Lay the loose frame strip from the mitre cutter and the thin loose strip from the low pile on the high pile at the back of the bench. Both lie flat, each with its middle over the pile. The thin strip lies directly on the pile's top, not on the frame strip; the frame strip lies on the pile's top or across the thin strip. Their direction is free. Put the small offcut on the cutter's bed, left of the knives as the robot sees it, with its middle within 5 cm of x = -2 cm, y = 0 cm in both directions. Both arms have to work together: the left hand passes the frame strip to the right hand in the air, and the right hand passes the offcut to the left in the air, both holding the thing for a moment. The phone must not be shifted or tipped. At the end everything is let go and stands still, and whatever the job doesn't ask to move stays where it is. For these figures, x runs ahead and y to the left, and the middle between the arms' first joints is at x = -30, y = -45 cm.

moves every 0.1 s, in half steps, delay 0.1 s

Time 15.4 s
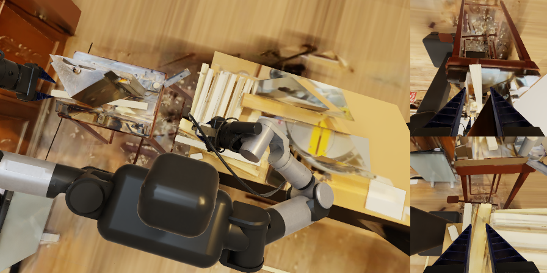C586 R496794275433573514522501598029e584757220 L370780310534594494516500599047e362699255

R551506469496502491500
R552508471499502489506
R552508471499502489505
R551508469497504489507
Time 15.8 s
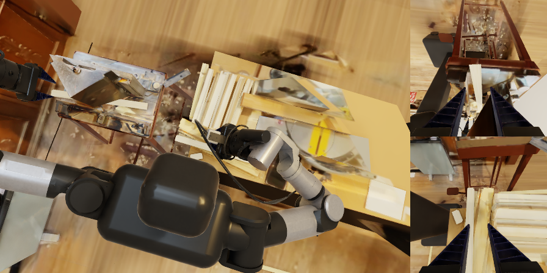C586 R507796269439578514524501597036e589752212 L370780310534594494516500599047e362699255

R552508469497504489505
R548508470497502489506
R543506475498502491500
R531504480500502494500
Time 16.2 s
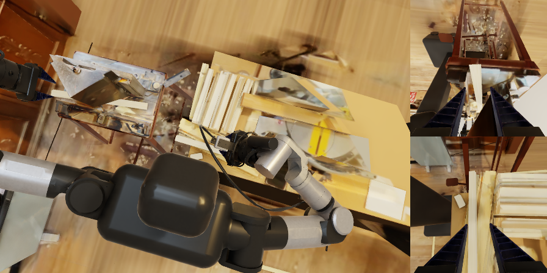C586 R517797263445583514526501596043e593747205 L370780310534594494516500599047e362699255

R525504484499502496500
R522504488499500496500
R520502489
R515502490499502498500
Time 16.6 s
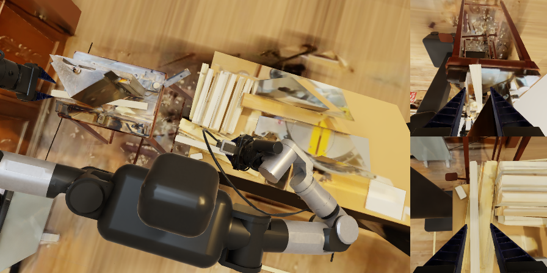C586 R522798260448584514527500596044e595743200 L370780310534594494516500599047e362699255

R513502491
R508502494499500498500
R508502494
R510502493501500496500
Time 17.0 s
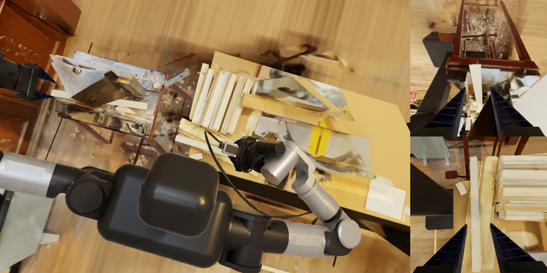C586 R525798259450585514528501596044e596741198 L370780310534594494516500599047e362699255

R513502491
R508500494
hold
hold
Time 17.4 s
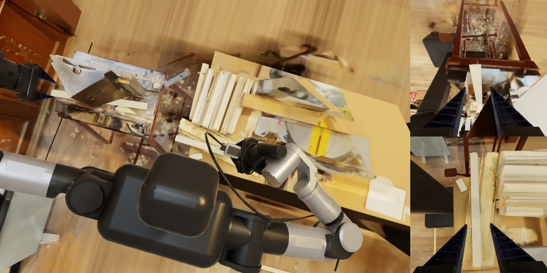C586 R527799258451586514528500596044e596739196 L370780310534594494516500599047e362699255

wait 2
R501506498
R501510498
R503518497
R503524497
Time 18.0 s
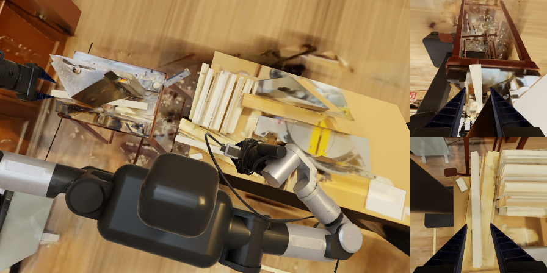C586 R527800257451586515528500596044e596740195 L370780310534594494516500599047e362699255

R504528495
R504528495
R504528495 L498504499501498498500
R504530495 L496508499499498496500
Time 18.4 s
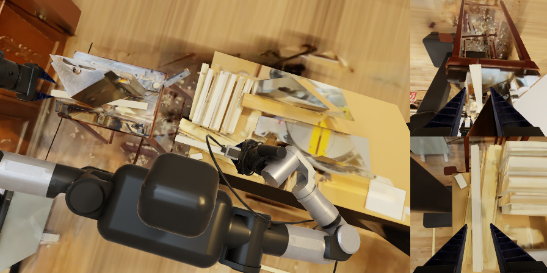C586 R528805257451586515528499596044e595742193 L370780310534594494516500599047e362699255

R504530495 L490516497498498493500
R504530495 L488522499498496493500
R505528495 L483524495498496493500
R505528495 L483524495498496491500
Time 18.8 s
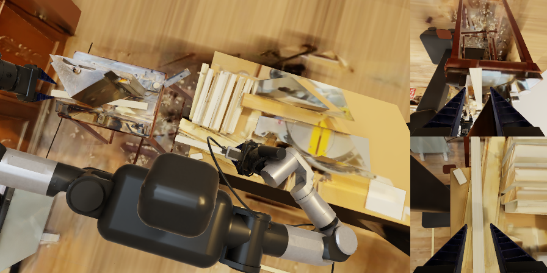C586 R528811256451586515528499596044e594744191 L370783309539592494515500599047e363699258

R503530497 L487526494497496495500
R499530496 L491528495496496499500
R497528497 L501528498
R496528501 L502528499
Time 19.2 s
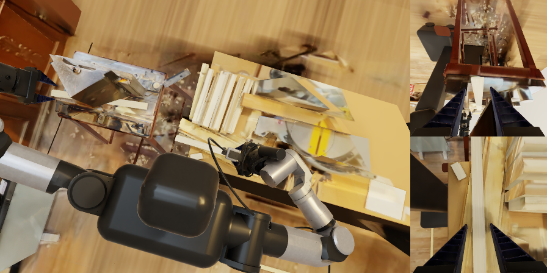C586 R529816255451586515528500596044e592746189 L368788309543590494513500599047e365701262

R496522501 L505520497
R496514501 L505514497
R498506501498502499460 L502508499500500500460
R499504502498502499460 L502504501500500500460
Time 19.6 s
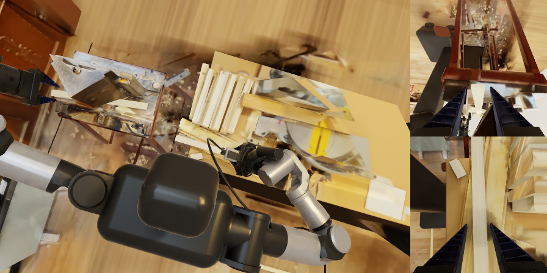C586 R528820255451586514528500596037e591748189 L369792309543590494513500599041e365702263

R501502502500500500470 L500502500500502500466
R501502502500500500476 L500502500500502500477
R502502501500500500476 L500502500500500500477
R502502501500500500476 L500502500500500500477
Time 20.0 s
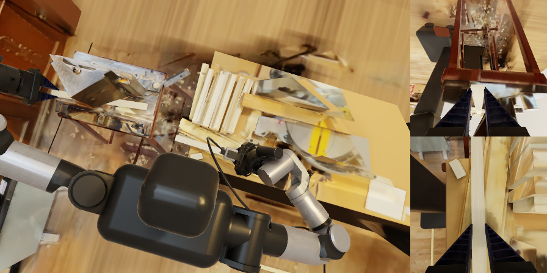C586 R528820255451586514528501596024e591749189 L369792309543590494513500599024e365702263

R502498501 L498496499
R502496501 L496492501
R502490501 L493482502500502500490
R500484500 L490474507501504498490
R498478501 L489472509501508498490
R498476501 L487474509501510498490
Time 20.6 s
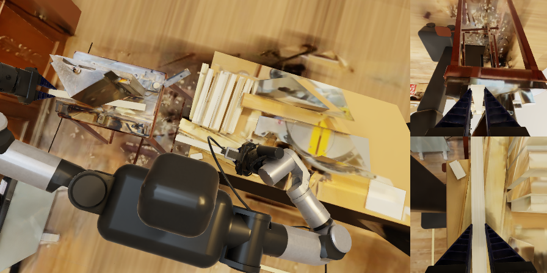C586 R528818255451586514529501596024e592748190 L368788309544590492516501599024e366702264

R498474499 L485474508501510498490
R498474499 L483474508501510498490
R498474501 L486474506501508498490
R498474501501496498490 L486474504499506498490
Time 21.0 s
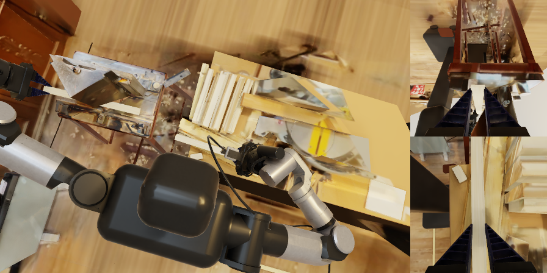C586 R528813255451586514529501596024e593745190 L365783310545589489523500597024e369704269

R498474501 L490476497
R498474501 L491480489
R498474499 L497480482
R498474499502498501490 L502482480
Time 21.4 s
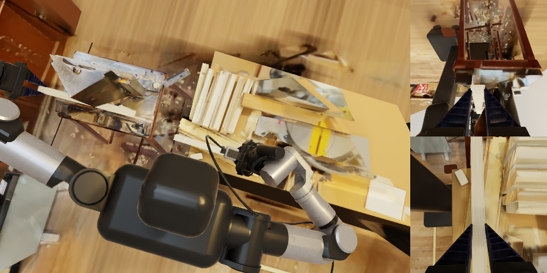C586 R528809255451586513528501596024e594743192 L363779308545588487525501597024e369705270

R498474501 L504480478
R498474501500496500490 L505480481502498499490
R498474501 L505480483
R498474501 L505480481
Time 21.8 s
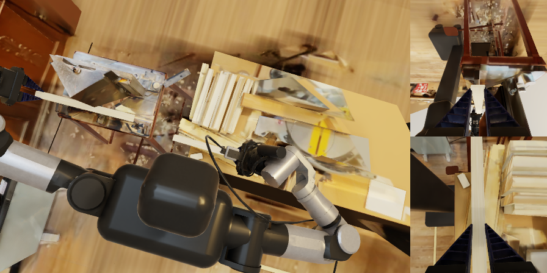C586 R527804255451586513526501596024e595741193 L363776303545589488523502597024e365701262

R498474499 L505480481502500499490
R498474499 L505480481502498499490
R498478499502496501490 L505480481
R498482499 L504480480
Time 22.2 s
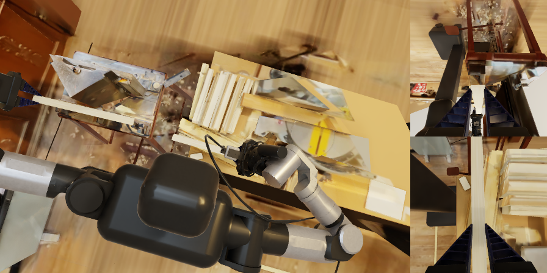C586 R527799255451586512526501597024e596739195 L363772299545589489522501598024e362699254

R498486499 L504484485501500498490
R498490499 L503488490
R498494499 L504494495
L502496499
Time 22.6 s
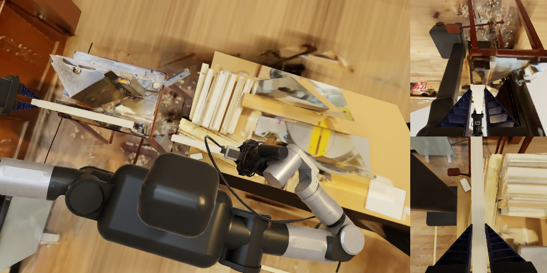C586 R527797256450586512525500597024e596738195 L363770296545589489522501598024e360699250

Le503490503
Le503490503
hold
hold
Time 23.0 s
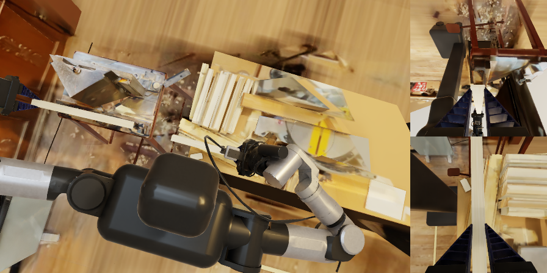C586 R527796256450586512525500597024e596738195 L363770296545589489522501598024e361698250

L501496504
hold
hold
hold
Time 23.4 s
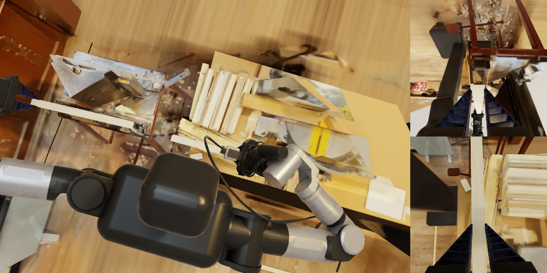C586 R527796256450586512525500597024e597737195 L363770296545588489522501598024e361698250

hold
R501500504 L502500499
R500500508 L505500495
R498500516 L508502488500496500490
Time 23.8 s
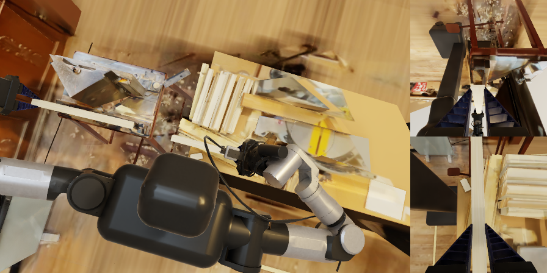C586 R527796256451586512524500597024e596738196 L364769296545588489522501598024e361698249

R498500522498500501490 L511500484
R498500529 L516500482
R498500529 L520500481500498500490
R496500528498498501490 L519500478
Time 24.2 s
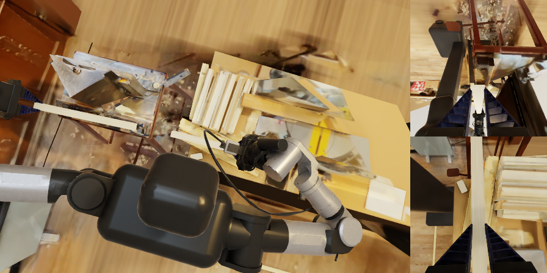C586 R526796260450586511524501597024e596740201 L366770292546588490520501598024e359698244

R498500530 L519500478500498500490
R498500530 L517500478
R496500528499498502490 L517500476500496500490
R496500528 L519500476
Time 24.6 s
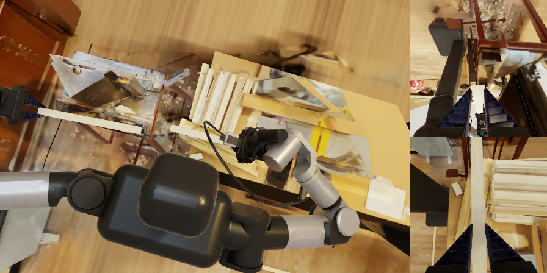C586 R526796266450586510523502597024e595742208 L370769288546588491518501598024e359697237

R498500530498500501490 L519500476e503486468
R498500529 L520502481500498500490e506484473
R496498528498498501490 L520502481
R496500528 L523500484500496500490
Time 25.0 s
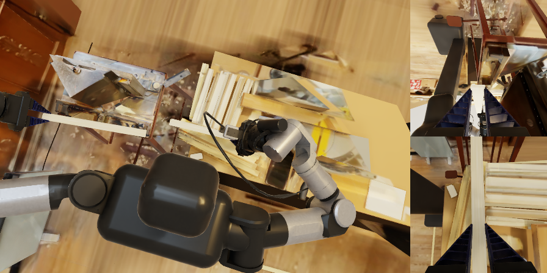C586 R525796272449586508522504597024e593744214 L373770284546588492516501599024e359695231

R498500530 L525502486
R498500529499500502490 L527502487500498500490
R498500530 L527502487
R496500528497498503490 L526502489500498500490
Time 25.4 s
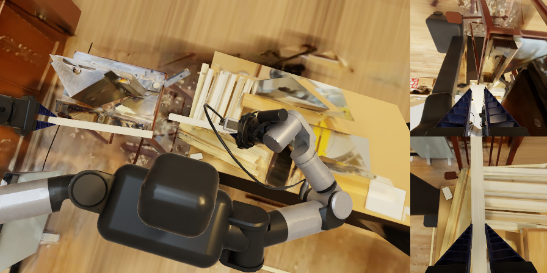C586 R525795277448585508521504598024e592745219 L379770281546588493513501599024e359695226

R496500528 L526502489500496500490
R498502530 L528502489
R498502529 L526502489500498500490
R498504529 L526502489500498500490
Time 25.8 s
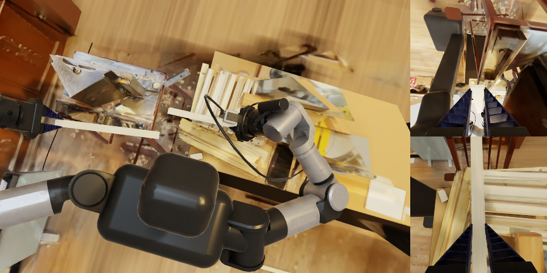C586 R524795283447585506520506598024e589746225 L384770279547588494511501599024e360694222

R496504528498500501490 L526502489500496500490
R494508527 L528502489
R494510527 L526502489500498500490
R497510526 L526502489500498500490
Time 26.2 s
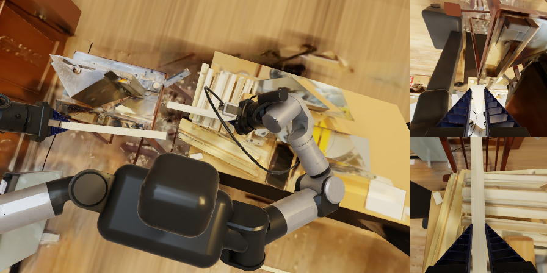C586 R523796288446584505520507598024e587747229 L389770277547588495509501600024e361694219

R497510524 L527502487500496500490
R496510522 L529502487
R495508517 L526502489499498502490
R498506516 L526502489501498502490
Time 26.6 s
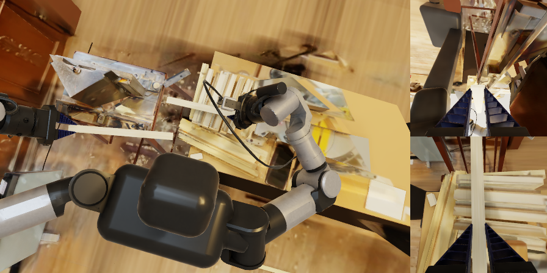C586 R522797293446584505520507598024e585747233 L395771275547588496507501600024e362693215

R498506514 L526502489502498501490
R498506508 L517502492
R498506506 L514502494500498500490
R498506506 L519502493
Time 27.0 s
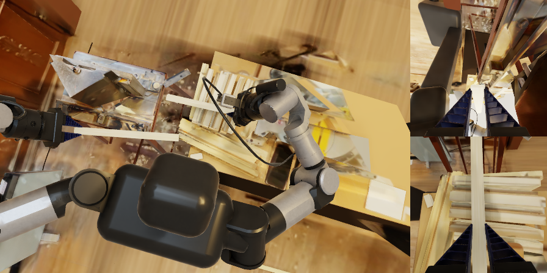C586 R522798295446584505520507598024e584748235 L399771273547588497506500600024e362693213

R498504506 L514500494
R498504506 L514500496500498500490
R498506506 L514502494
R497506503 L510502495
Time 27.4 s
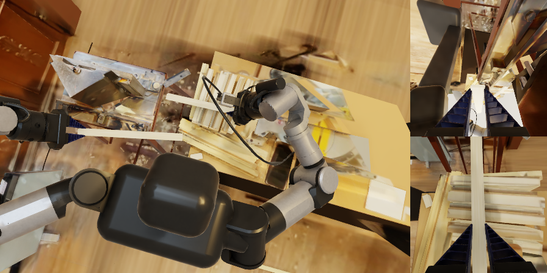C586 R522799296447584505520507598024e583748235 L402771272547588498504500600024e363693211

R496506505 L507500496
R496508507 L511500497
R496510507 L512502495500498500490
R496510505 L509502496
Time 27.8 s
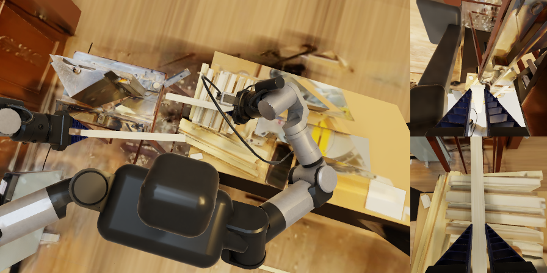C586 R521800297447584505520507598024e582748236 L405771271547588498504500600024e363692210

R497510503e501496502 L507502496
R497510503 L507500496
R499510502 L507500496499498502490
R497510503 L509502498
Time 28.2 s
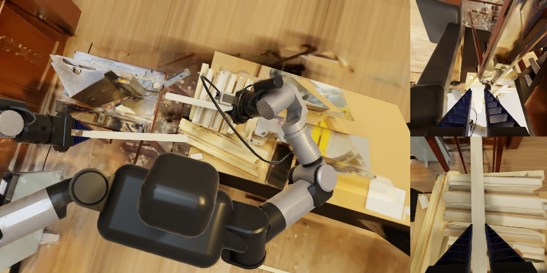C586 R521801298446584505520507598024e582748236 L406771270547588498503501600024e364692210

R495510503 L509502496
R497510503 L507500496
R497510503 L507500496500498500490
R498510501 L507502498
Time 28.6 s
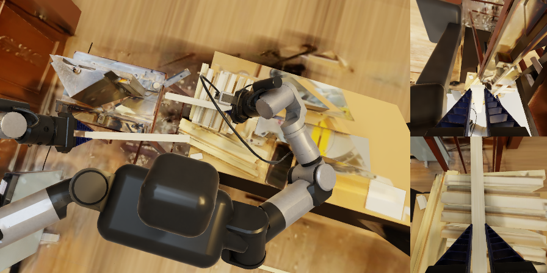C586 R520803298447584505520507598024e582749237 L408771270547588498502501600024e364692209

R498508501500500500514 L507502498
R498506499500500500514 L507500496
R498504499500500500512 L509500496
L509502496500498500490
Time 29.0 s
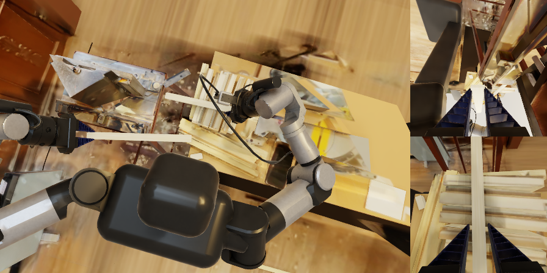C586 R520803298447584505520507598036e581749237 L409771269547588498502501600024e364692209

L507502498
L505500497
L502500499
hold
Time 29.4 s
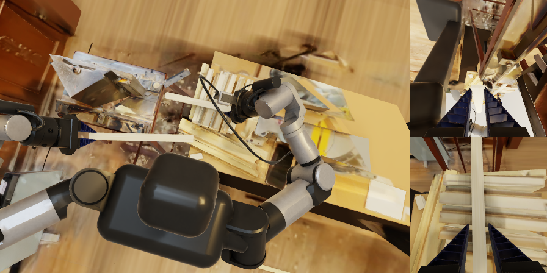C586 R520804298447584505520507598037e581749237 L411772269547588499501501600024e364692208

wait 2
R500490500
R501480498
R493456494
R486438490502498501500
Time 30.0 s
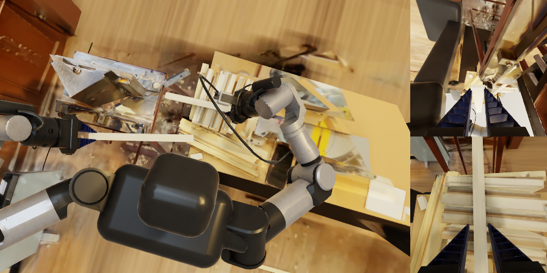C586 R520801298447584505520507598037e582748237 L411772269547588499501501600024e364692208

R464426481505492504505
R446424472505490504505
R431424466505490504506
R423422463505488505500
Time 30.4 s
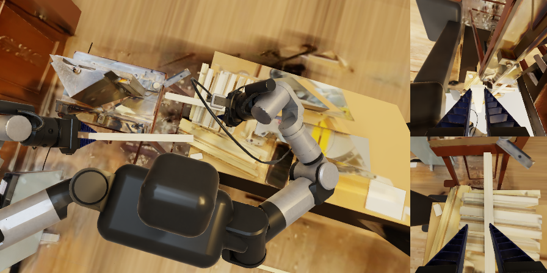C586 R511787293444583504517506598041e582744240 L411772269547588499501501600024e364692208

R422422461507488506505
R424422462507488506500e485464537
R422424461507486506505e482458543
R423426463507488504500
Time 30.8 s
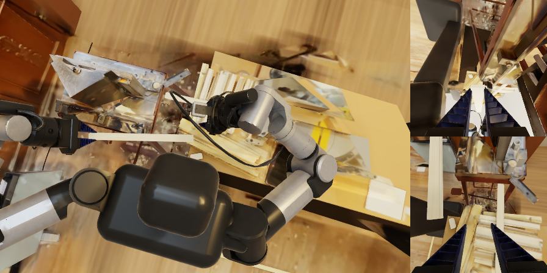C586 R495772285440580502509504600047e579739246 L411772269547588499501501600024e364692208

R431438466505490504500
R440450470503490503500
R445470474501494502500
R448486477
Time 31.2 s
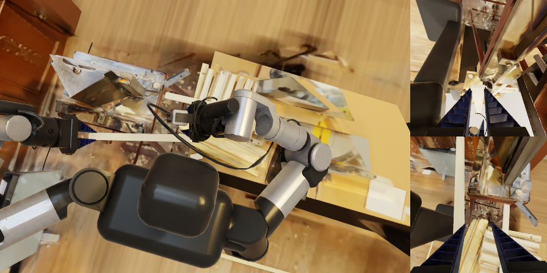C586 R481761279438578501503501600049e572734255 L411772269547588499501501600024e364692208

R448500479
R447504481
R447508481
R447508481
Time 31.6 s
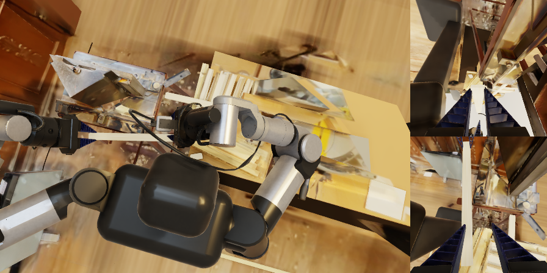C586 R470760275438578501503501600049e565733260 L411772269547588499501501600024e364692208

R449508481
R457508484
R468506487
R474504488
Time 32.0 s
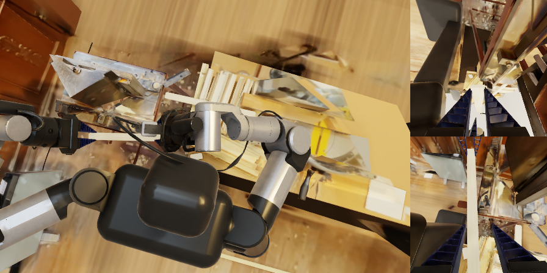C586 R461762271438578500502501600049e558733263 L411772269547588499501501600024e364692208

R477502491
R481502493
R485502496
R487502496
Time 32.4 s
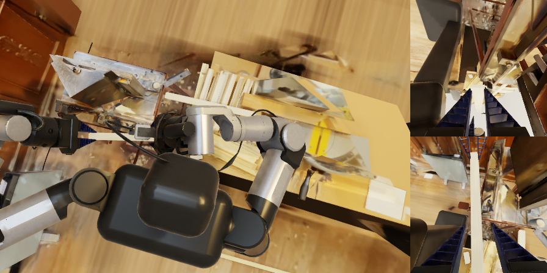C586 R457763270438578500502501600049e555733265 L411772269547588499501501600024e364692208

R490500499
R490500499
R488502499
R488502497
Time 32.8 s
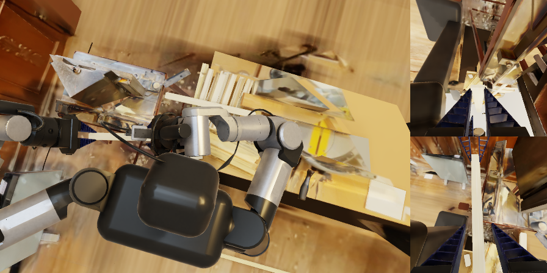C586 R454763269438578500502501600049e553733266 L411772269547588499501501600024e364692208

R494500498
hold
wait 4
R498508501
R496516501
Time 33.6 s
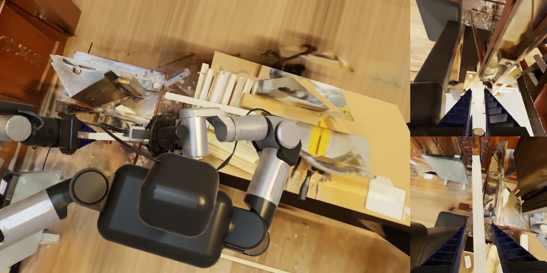C586 R453764269438578501502501600049e551733266 L411772269547588499501501600024e364692208

R494522498
R494522498
R495520496
R495516496501498498500
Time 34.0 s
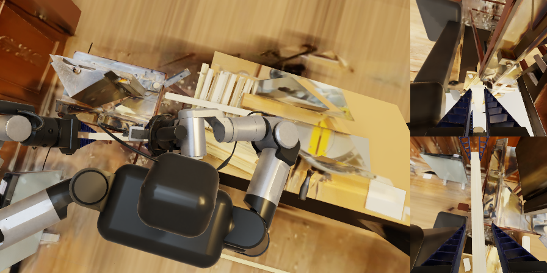C586 R452767269438578501502501600049e551735266 L411772269547588499501501600024e364692208

R497514497
R496512499
R496512499
R496514499
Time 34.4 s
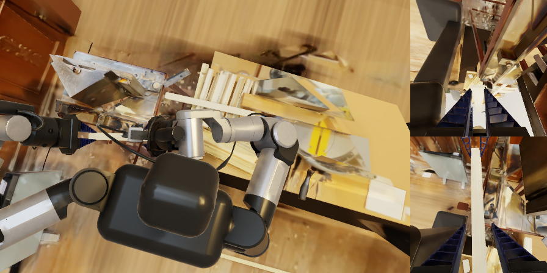C586 R451770269438579501502500600049e550736266 L411772269547588499501501600024e364692208

R498508499500500500460
R501504498500500500460
R501500498500500500464
R501500498500500500477
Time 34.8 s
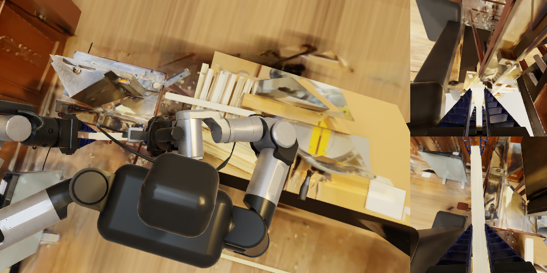C586 R451771269438579501502500600024e550737266 L411772269547588499501501600024e364692208

R501500498500500500477
R501500498500500500477
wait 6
L500500500500498500520
L500500500500498500520
L502500501500500500517
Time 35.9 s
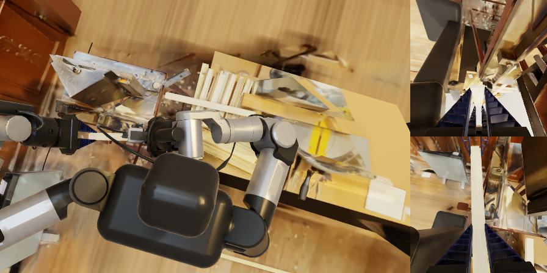C586 R451771268438579501502500600023e550737266 L411772269547588499501501600033e365692208

hold
hold
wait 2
R508500502
R514500502
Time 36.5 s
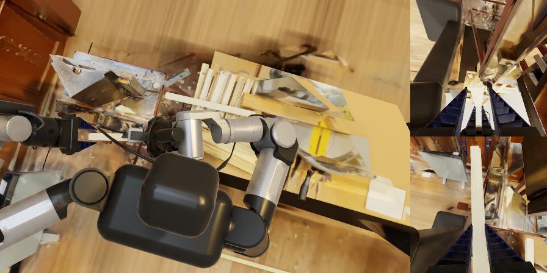C586 R451771268438579501502500600023e551737265 L411772269547588499501501600042e365692208

R531496501
R542494498
R551496502
R553498505500502500490
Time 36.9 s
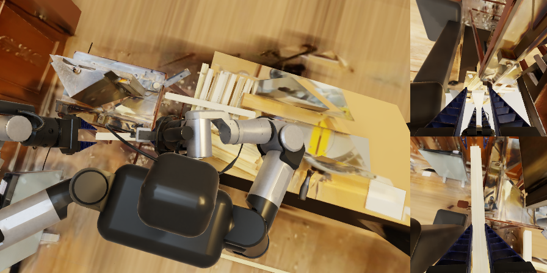C586 R458771269439579501502500600023e557737263 L411772269547588499501501600042e365692208

R554500509499506502490
R553500511501508502490
R553502511501508502490
R551500510500506500490
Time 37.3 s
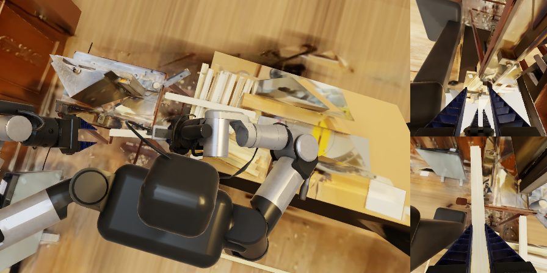C586 R469771270438579504506500600023e567738257 L411772269547588499501501600042e364692208

R551502512500508500490
R552502513501508502490
R553502511499506502490
R552500513500508500490
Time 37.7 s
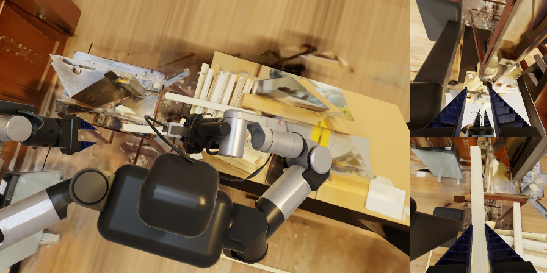C586 R479772273438578506510500599023e575739250 L411772269547588499501501600042e364692208

R552502515500508500490
R552502513501508502490
R552502515501508502490
R552502513499508502490
